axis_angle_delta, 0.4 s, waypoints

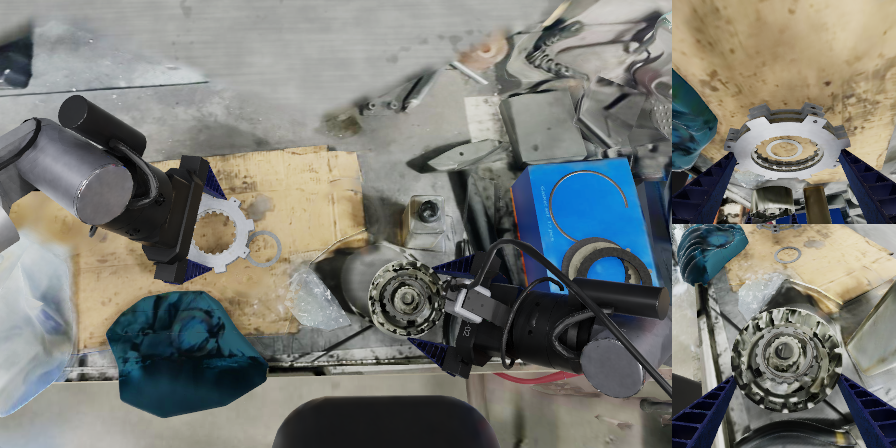R 278 -119 32, 27 74 -61, 94 -34 0, 100. L 380 172 59, 2 -31 -95, 98 -20 8, 98. Camera 145 6 944, 27 -1 -96, -2 -100 0

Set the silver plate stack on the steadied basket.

right position: -0.1 -0.1 -0.2; rotation: -0.79 0.37 0.49 0.3; gripper: 9.1
left position: -5.6 -14.7 1.6; rotation: -0.07 0.27 0.96 8.8; gripper: 7.5
